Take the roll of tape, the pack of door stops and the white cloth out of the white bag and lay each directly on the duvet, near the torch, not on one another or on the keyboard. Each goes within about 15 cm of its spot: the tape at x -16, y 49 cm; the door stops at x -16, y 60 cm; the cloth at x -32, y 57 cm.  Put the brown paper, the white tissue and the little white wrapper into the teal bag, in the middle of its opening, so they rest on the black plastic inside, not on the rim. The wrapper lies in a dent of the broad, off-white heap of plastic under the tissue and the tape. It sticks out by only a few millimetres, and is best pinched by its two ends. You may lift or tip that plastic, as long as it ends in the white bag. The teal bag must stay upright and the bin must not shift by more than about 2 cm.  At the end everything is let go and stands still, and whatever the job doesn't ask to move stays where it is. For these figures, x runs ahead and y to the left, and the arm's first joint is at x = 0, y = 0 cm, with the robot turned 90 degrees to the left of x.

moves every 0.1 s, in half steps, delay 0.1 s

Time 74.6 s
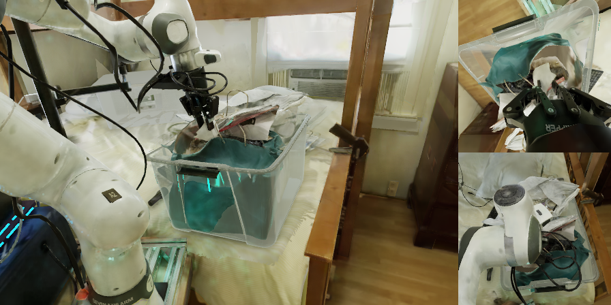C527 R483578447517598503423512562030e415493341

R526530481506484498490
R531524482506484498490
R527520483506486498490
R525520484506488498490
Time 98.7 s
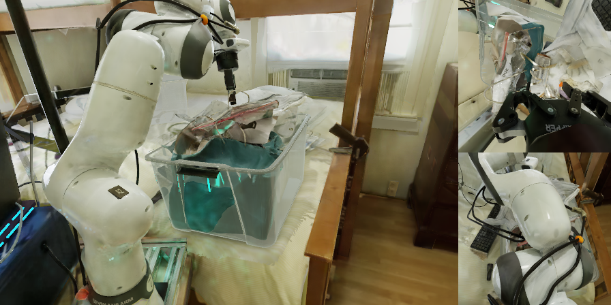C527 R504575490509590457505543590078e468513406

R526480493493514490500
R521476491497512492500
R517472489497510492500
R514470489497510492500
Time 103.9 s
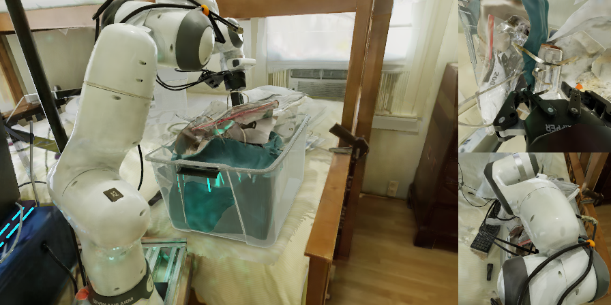C527 R510589479509588454515544589070e469507398

R501500504500500500460
R501500504500500500460
R501500504500500500460
R501500504500500500460
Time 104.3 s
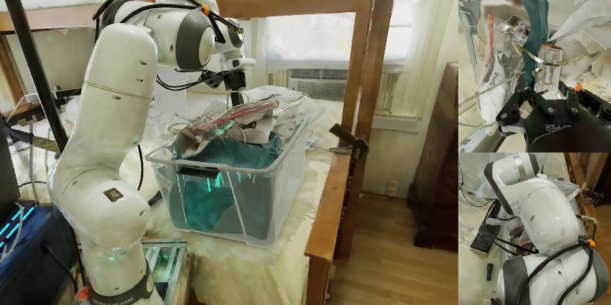C527 R510589479509588454515544588061e469508398

R501500504
hold
hold
hold
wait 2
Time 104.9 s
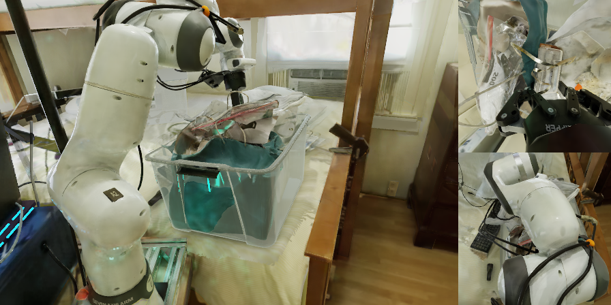C527 R510589480509588454515544589061e469508399

hold
hold
R501474504
R501446509
R490412521508496502490
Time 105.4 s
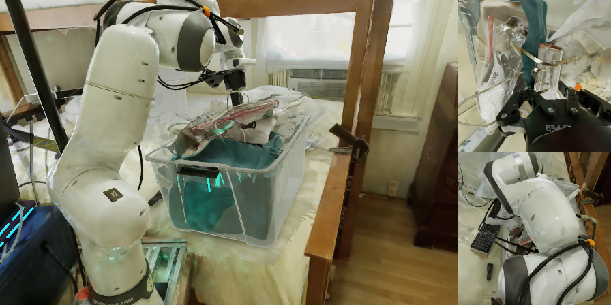C527 R510588481509589455515544589061e469508399

R480384532518494505490
R456372538530490509490
R434366538538488514490
R416394526532488513490
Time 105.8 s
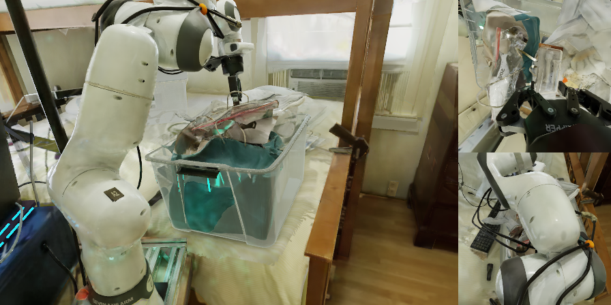C527 R507575489508593465513534593061e468507399

R409426514525490510490
R405458504518492505490
R431484493509494503490
R429498486508496502490
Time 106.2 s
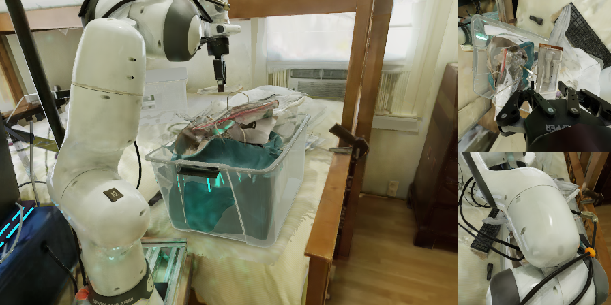C527 R493563495504597478507522597061e463502394

R425502487508498502490
R411502488510498501490
R427498483506500498490
R423496481508500497490
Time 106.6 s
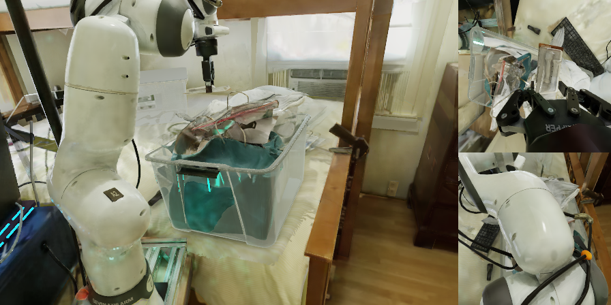C527 R483564498502598482503517598061e460500392

R420496483508500497490
R409498485509500499490
R429498482506502498490
R428500480509502499490
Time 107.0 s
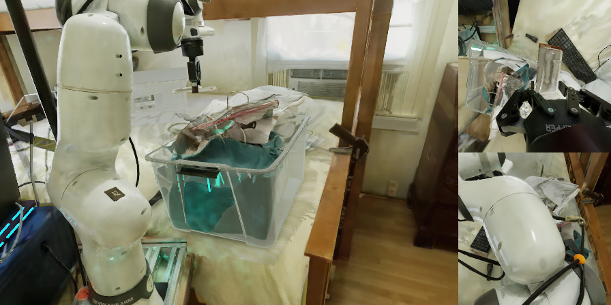C527 R470564500501599486502514599061e456498390

R423502481509502499490
R414502482512502500490
R433502477508502497490
R429502472508502497490
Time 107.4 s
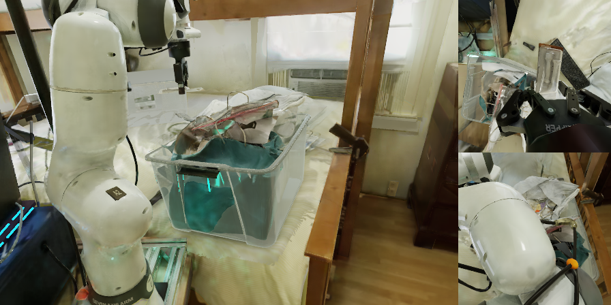C527 R458564502500600491500509600061e452496388

R427502469508502497490
R416504466509502499490
R435504466506502498490
R433506460505502497490
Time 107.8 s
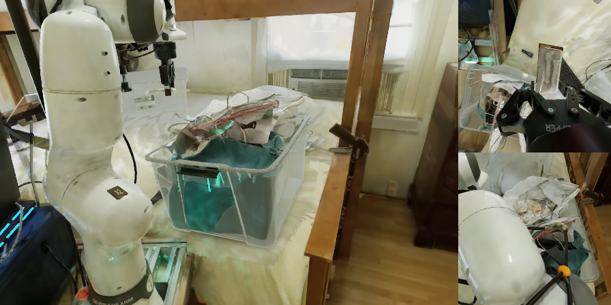C527 R446565502498600494499506600061e448494385

R433508455504504495490
R422510453507504496490
R440508455504504495490
R442518454506504494490
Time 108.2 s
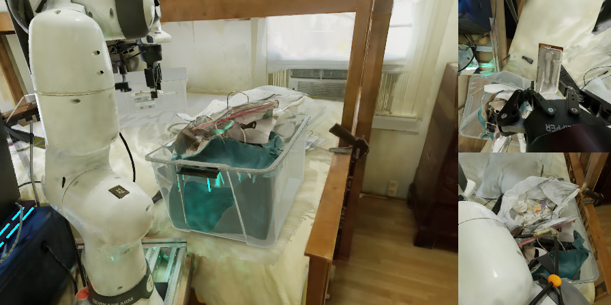C527 R434566500498600496498504600061e444493382

R443530453507504496490
R433540453507504496490
R454534456505504497490
R462548460507504496490
